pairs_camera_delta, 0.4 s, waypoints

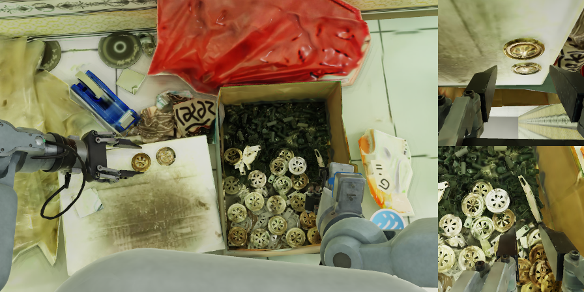R 200 77 1083, 2 -24 97, 100 8 0, 24. L -157 27 1083, 72 9 69, -12 -96 25, 49. Camera 1178, 0 -25 -97

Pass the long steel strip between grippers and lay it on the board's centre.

R: position x=+19 y=-17 z=+71 rotation rx=+1.7 ry=+1.2 rz=+0.5 grip=-1 | L: position x=-8 y=-10 z=-35 rotation rx=+0.1 ry=-0.2 rz=+0.1 grip=+1
